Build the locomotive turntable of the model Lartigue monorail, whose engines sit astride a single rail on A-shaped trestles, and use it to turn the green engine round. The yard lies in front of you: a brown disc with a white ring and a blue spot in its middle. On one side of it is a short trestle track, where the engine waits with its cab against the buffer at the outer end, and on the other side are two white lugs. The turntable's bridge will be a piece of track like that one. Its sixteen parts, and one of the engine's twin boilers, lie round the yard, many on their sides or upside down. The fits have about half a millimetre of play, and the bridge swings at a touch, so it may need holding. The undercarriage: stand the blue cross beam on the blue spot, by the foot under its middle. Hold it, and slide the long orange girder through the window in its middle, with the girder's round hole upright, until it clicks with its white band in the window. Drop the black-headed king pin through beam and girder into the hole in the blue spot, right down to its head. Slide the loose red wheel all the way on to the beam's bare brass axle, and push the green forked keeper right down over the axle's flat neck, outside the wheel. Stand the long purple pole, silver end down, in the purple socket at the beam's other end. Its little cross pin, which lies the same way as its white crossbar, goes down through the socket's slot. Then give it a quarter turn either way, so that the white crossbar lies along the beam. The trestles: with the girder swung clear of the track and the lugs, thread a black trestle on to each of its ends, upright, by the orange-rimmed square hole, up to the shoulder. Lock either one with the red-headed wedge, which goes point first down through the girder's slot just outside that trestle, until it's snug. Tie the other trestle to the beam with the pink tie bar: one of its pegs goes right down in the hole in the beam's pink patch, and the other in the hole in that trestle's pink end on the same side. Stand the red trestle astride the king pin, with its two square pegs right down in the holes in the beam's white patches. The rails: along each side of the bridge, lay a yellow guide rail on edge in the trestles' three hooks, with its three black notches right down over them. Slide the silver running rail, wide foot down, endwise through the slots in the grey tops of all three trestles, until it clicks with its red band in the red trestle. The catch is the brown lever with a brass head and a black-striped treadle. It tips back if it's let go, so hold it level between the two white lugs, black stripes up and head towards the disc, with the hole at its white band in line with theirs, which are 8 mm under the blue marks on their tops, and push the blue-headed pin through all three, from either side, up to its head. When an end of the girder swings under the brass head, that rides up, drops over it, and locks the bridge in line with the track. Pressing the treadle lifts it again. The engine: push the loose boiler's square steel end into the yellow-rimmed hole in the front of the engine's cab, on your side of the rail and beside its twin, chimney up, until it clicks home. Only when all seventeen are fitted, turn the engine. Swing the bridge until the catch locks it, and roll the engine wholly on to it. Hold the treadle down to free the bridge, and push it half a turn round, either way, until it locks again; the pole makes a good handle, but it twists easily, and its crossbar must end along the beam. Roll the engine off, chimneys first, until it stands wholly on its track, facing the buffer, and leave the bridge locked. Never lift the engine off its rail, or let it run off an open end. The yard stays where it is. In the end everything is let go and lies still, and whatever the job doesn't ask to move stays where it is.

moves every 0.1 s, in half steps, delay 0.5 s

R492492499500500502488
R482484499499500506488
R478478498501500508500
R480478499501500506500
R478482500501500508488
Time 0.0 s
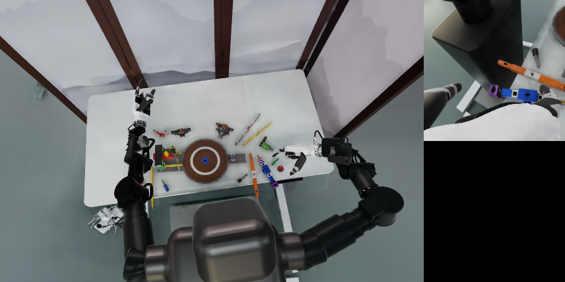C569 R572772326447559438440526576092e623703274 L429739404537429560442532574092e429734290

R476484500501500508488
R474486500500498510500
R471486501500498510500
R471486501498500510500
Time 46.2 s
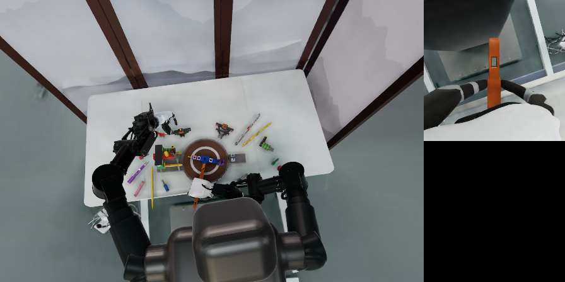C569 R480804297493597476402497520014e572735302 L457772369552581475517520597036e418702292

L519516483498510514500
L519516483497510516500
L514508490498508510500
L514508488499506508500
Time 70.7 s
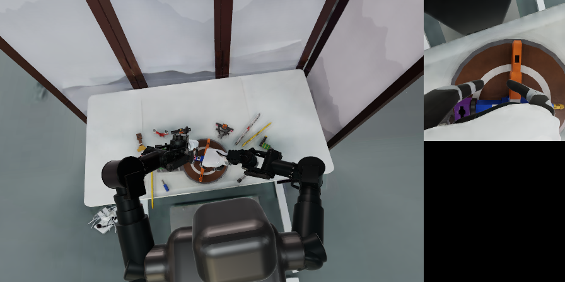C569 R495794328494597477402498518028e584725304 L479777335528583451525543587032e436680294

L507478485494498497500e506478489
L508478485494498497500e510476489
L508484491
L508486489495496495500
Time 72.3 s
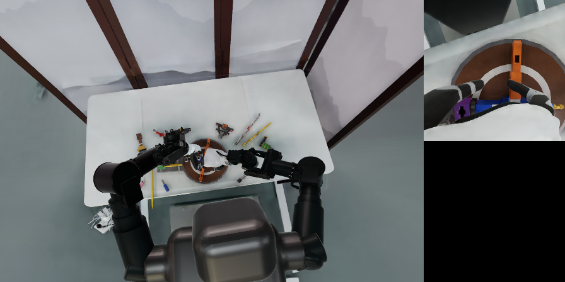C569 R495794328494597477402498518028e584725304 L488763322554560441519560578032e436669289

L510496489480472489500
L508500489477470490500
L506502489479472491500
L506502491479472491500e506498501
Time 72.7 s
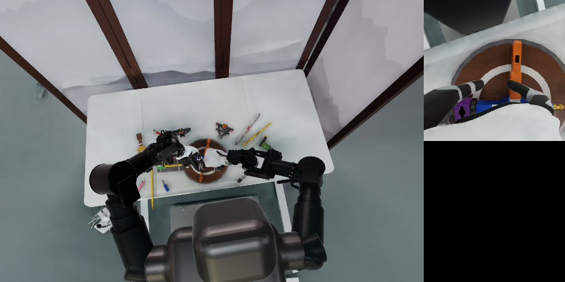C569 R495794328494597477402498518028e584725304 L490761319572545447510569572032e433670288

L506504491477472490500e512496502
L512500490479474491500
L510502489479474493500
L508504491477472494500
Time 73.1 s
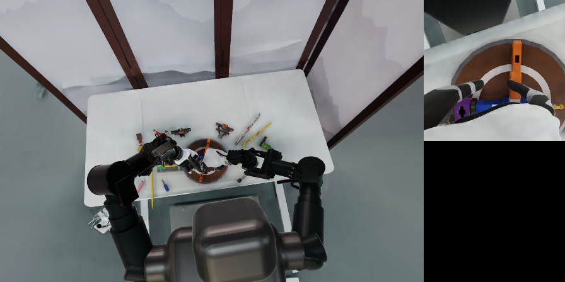C569 R495794328494597477402498518028e584725304 L493759317585531457502579562032e432670288

L508506491475472494500
L508506491475474494500
L508506491475474494500e508502503
L510506491477472494500e510500504
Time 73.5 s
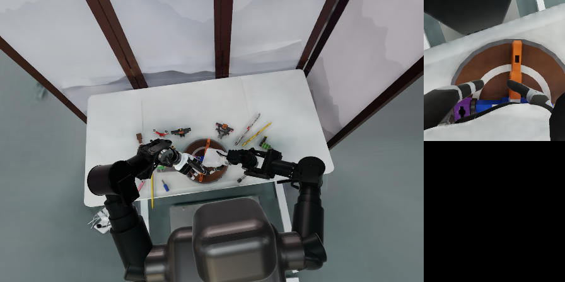C569 R495794328494597477402498518028e584725304 L495759315594518472497588548032e432671288

L510506489476474496500
L510506491474476496500
L510508491474476496500
L509510493474474496500
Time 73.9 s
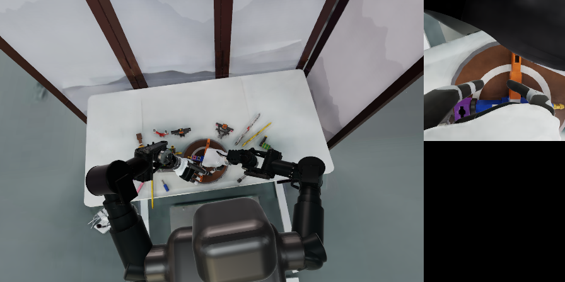C569 R495794328494597477402498518028e584725304 L497759314599510490494595530032e430672289

L508510491472474496500
L508510491472476496500
L508510491472476496500
L507512493472476497500
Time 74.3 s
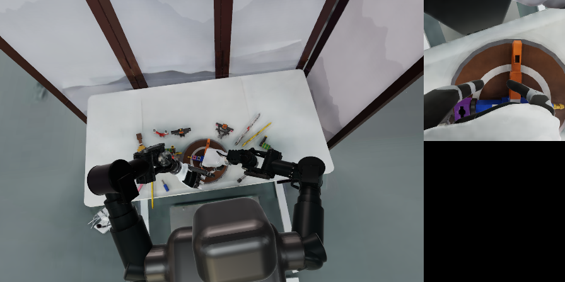C569 R495794328494597477402498518028e584725304 L499760313600506508493599511032e431673289

L509512493470476497500
L509512493470478495500
L510514491470478495500e477530504
L509514493470478497500e473534504
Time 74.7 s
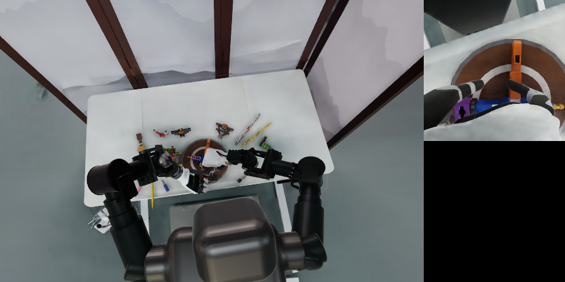C569 R495794328494597477402498518028e584725304 L502761312596505526497600491032e429676290

L505516495470476497500
L507516495470476497500
L507516493472480497500
L507516493474484496500e476540500
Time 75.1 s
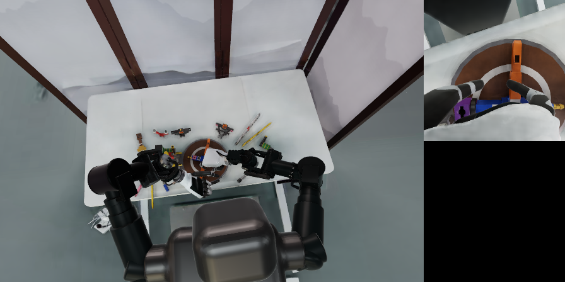C569 R495794328494597477402498518028e584725304 L504762311591509541504595470032e428679291

L507514495480488497500e472540499
L500516502482486497500
L502514500482486497500
L504512499482486499500
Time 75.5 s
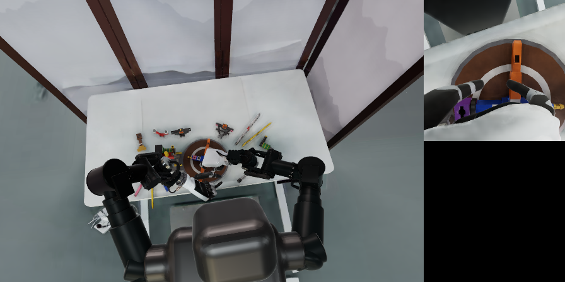C569 R495794328494597477402498518028e584725304 L506764310583517553513587452032e424685292

L502510498486492500500e479530494
L503510494488494498500e475536494
L496516501486488498500
L500512498486490500500
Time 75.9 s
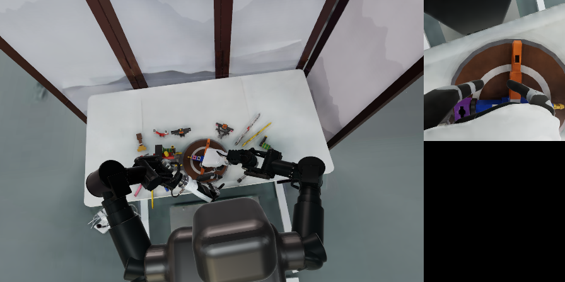C569 R495794328494597477402498518028e584725304 L508766309579523558521578441032e421691292

L502510498488492500500
L504510499488494498500e485532493
L504512499488492498500e481536493
L498518500488490498500
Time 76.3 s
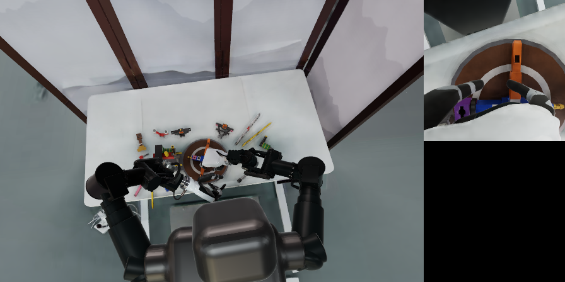C569 R495794328494597477402498518028e584725304 L509767309575527560526571435032e418696292

L500512498488492498500
L502510498486492498500
L504510499488494498500
L502510498492496499500e489528494
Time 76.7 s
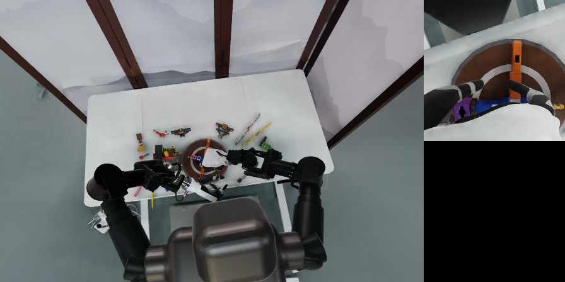C569 R495794328494597477402498518028e584725304 L510768309572531562531565431032e417699291

L502506498e489524492
L494510499
L496506499
L498506500
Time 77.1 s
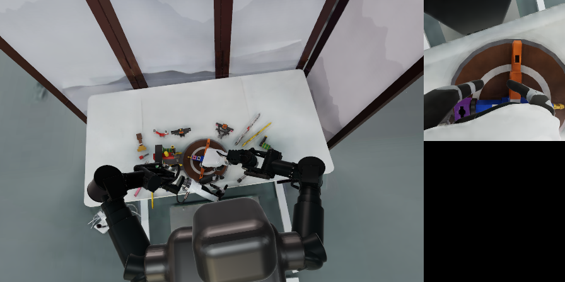C569 R495794328494597477402498518028e584725304 L510770309569535563537558428032e415703291

L498504500
hold
hold
hold
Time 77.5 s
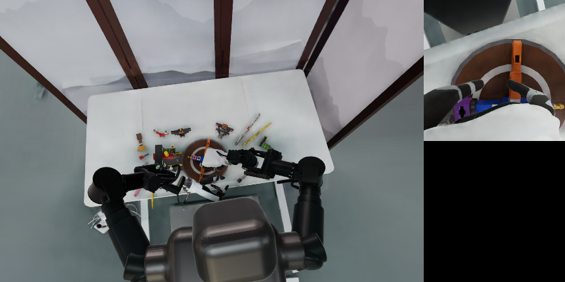C569 R495794328494597477402498518028e584725304 L511771309568536563538556427032e414706290

L504508501486490498500
L510516500473482494500
L515522496469482491500
L515522496469482491500
L515522496469482489500e492558487
L515524496469482489500e491564480
L511534496467480489500
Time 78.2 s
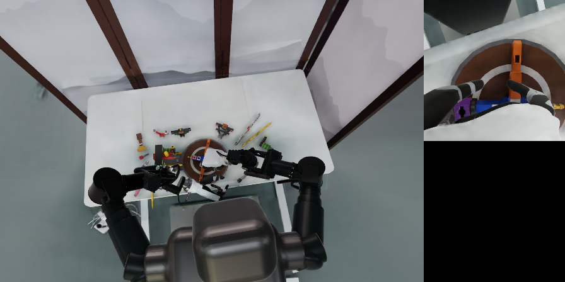C569 R495794328494597477402498518028e584725304 L511772309565540564543551425032e414707290

L515532496469480489500
L513538496467478489500
L510552487464478486500
L520566489479488493500e531588446
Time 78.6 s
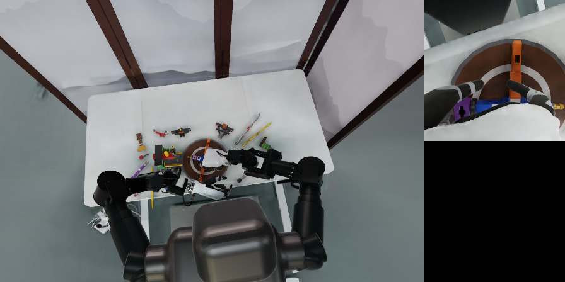C569 R495794328494597477402498518028e584725304 L514776310560549563556531423032e414717288

L529570497496496501500e543552485
L534564505502498502500
L524534504
L519530505504502501500
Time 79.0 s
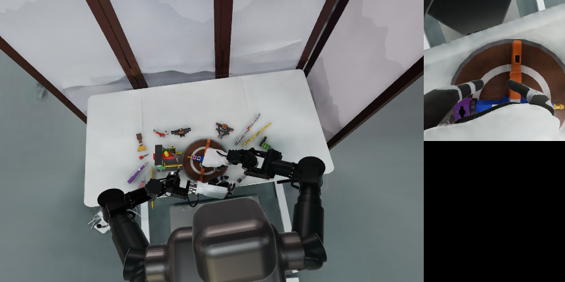C569 R495794328494597477402498518028e584725304 L517781311555557561569510428032e413737278

L518538511508502503500
L519538509505502505500e533500522
L517528507504502503500e528494525
L512514514506502501500
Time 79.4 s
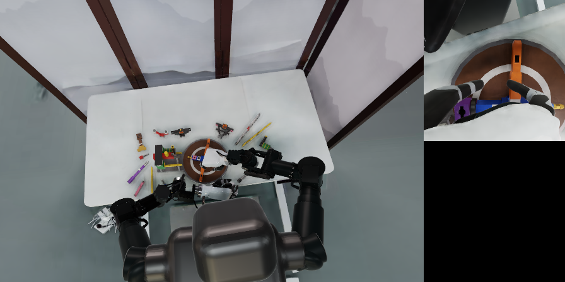C569 R495794328494597477402498518028e584725304 L521794312553559561572508431032e420749272

L511512510
L509512508
L509510506
L509508506e516494515
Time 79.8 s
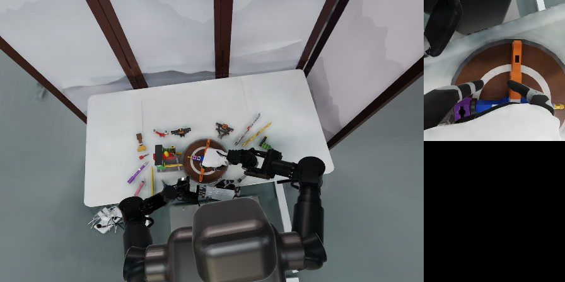C569 R495794328494597477402498518028e584725304 L524802313552559562570512430032e426751274

L509508506502500500500e516492515
L508506511
L507506507
L506502503
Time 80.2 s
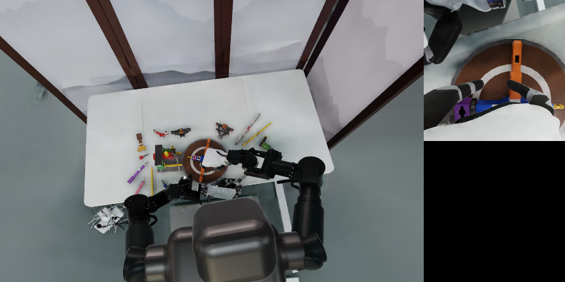C569 R495794328494597477402498518028e584725304 L525805315552558563570514430032e430751276

L504498503
hold
hold
hold
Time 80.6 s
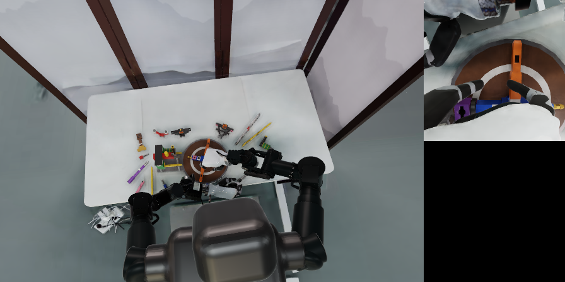C569 R495794328494597477402498518028e584725304 L527807316551557564570515430032e432750278

hold
hold
hold
hold
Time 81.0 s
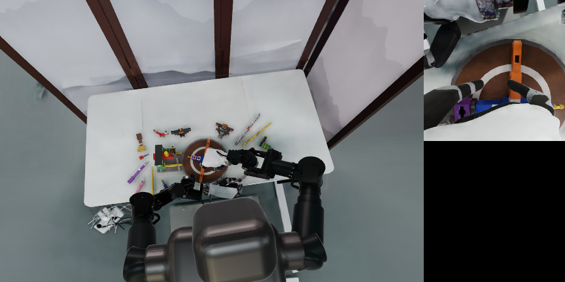C569 R495794328494597477402498518028e584725304 L527808317552557564570515430032e434751278

L502506502
L503512505
L505514505
L505512505
L505510505
L506508503
L506504501500500500491
L506502501500500500491
L504500501500500500489
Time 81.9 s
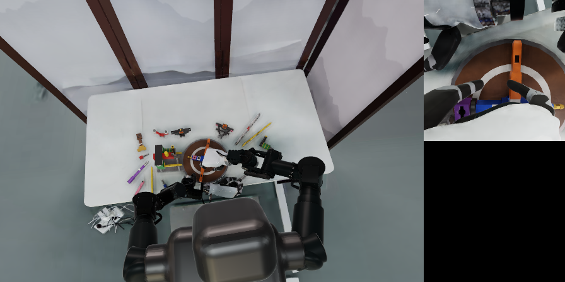C569 R495794328494597477402498518028e584725304 L528810318552557564570515430032e436751278

L504500501500500500493
L502500500500500500485
L500500500500500500487
L500500502500500500488
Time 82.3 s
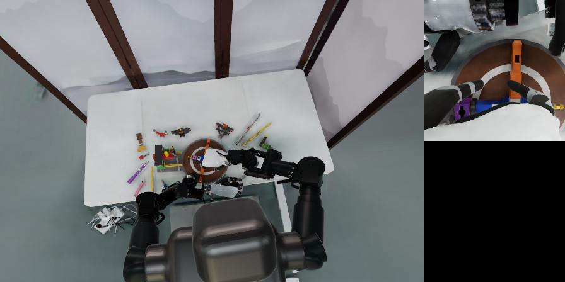C569 R495794328494597477402498518028e584725304 L528811318552557564570515430025e438752279

L500500502500500500488
L500500500500500500488
L500496500
L500492500
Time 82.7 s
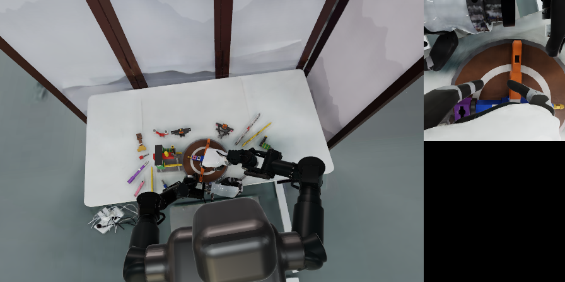C569 R495794328494597477402498518029e584725304 L529811318552557564570515430016e439752279

L500486502
L500480502
L498486502
L497496504
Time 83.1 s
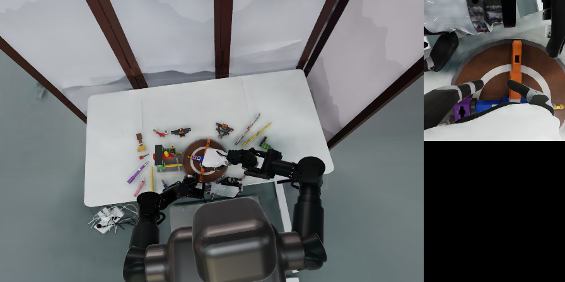C569 R495794328494597477402498518029e584725304 L529811318552557564570515430016e439752279

hold
hold
hold
hold
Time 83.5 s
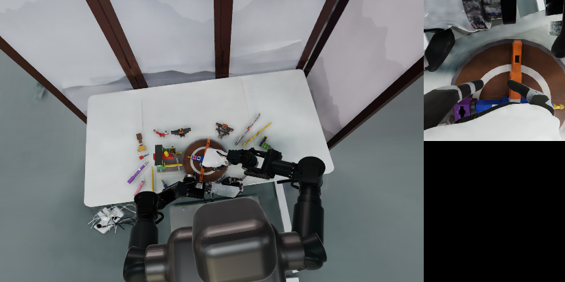C569 R495794328494597477402498518029e584725304 L529808318552557563570515430016e437751279

R512496504497506504500 L500494500505504505490
R521492509497512508500 L500490500509506508490
R528494513499514508500 L498486502509506508490
R523496508499510506500 L498490502505504507490
R523494508497508504500 L498494502505504507490
R525492510497508504500 L498494502507506507490
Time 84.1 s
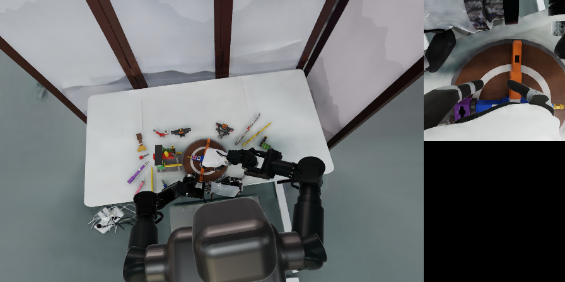C569 R495794328493597476402497518029e584725304 L529808318552557564569516430016e436751279

R526492512499508506500 L498496502509506508490
R527492510499508506500 L498496502509506508490
R527492510499508504500 L498496502507506507490e499478518
R527492510499508504500 L498496502507506507490e499476520
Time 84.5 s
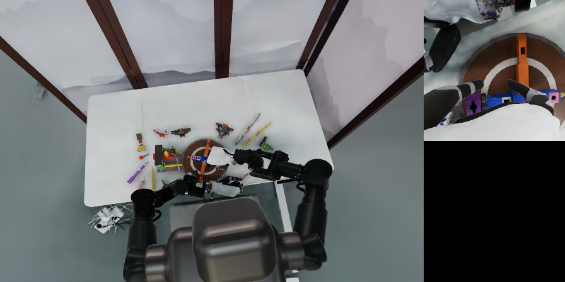C569 R499793330487596476404493526029e590726302 L529806318551557564565523428016e435748281

R521494509499506504500 L499492504507504505490
R523494510499508504500 L500494502507504507490
R525490510499510506500 L498496502509506510490
R529492511499512506500 L497494504511508508490
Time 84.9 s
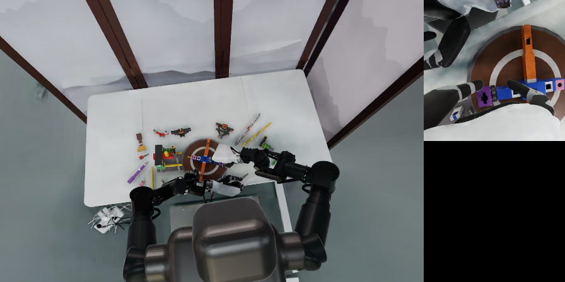C569 R504791332482595476406490531029e594725300 L529805318551556565561530426016e434746283

R529492511499512506500 L495496503511508510490
R527494510499512504500 L496496501511508510490
R515496507500508502500 L495492503516512515490
R504498501 L493490505523516520490
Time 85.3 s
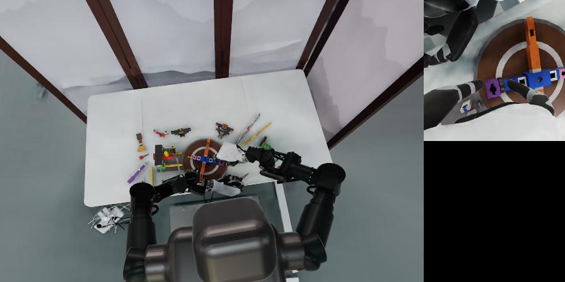C569 R509789334478595477408487536029e598724297 L529804318551555566557536426016e434743286

L493486507527518521490
L493486507527518523490e506454527
L492486509525518522490e508452526
L492482511527518521490
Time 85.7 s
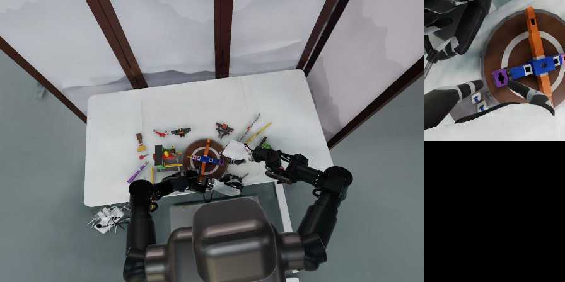C569 R514788336473594478411484543029e603724295 L528803319551554567549546426016e434740288

L491486507527518521490
L491488507527518521490
L490488509527518519490
L490488509527518519490e517454517
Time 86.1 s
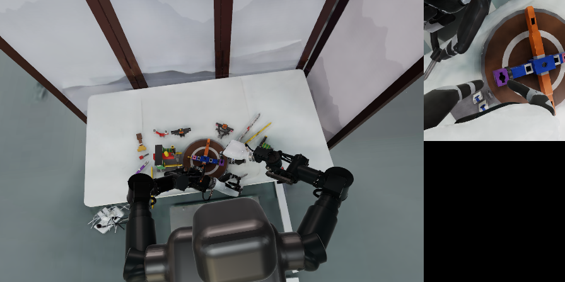C569 R514788336472594478412484544029e603724294 L527802319551550570530566431016e434733292

L491488507527518519490e519450517
L494482509529518519490
L492486509527518519490
L491488507527520519490
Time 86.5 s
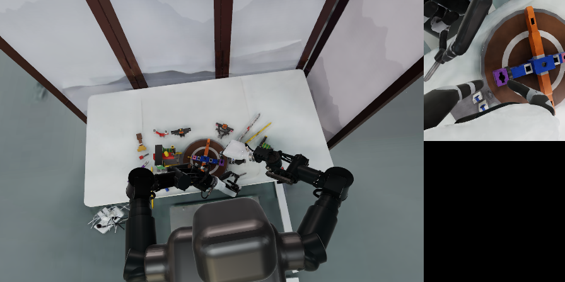C569 R514787336472594478412484544029e603724294 L525799321554544572511581443016e436725296

L489488506527520519490
L491488507527518519490
L489488508528518517490
L489488506528520517490e519466505
